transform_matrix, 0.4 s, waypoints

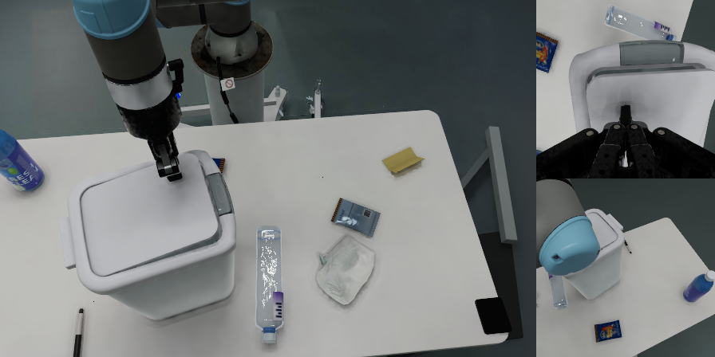R 594 190 364, 14 13 -98, 76 62 19, 0. Camera 849 441 979, -43 -16 -89, -37 93 1
matrix: -0.633 0.762 0.137 0.594 0.774 0.620 0.129 0.190 0.013 0.187 -0.982 0.364; gripper: 0.000

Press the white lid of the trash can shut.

matrix: -0.633 0.762 0.134 0.591 0.774 0.622 0.117 0.193 0.006 0.177 -0.984 0.359
